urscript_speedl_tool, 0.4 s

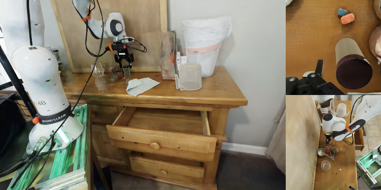R -155 275 984, 1 100 4, -91 0 41, 76. Camera 349, -5 46 89, 99 11 0

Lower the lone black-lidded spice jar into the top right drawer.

speedl(in_tool([0.000, 0.002, 0.001, -0.01, -0.01, -0.01]), a=5)
rq_move(35)
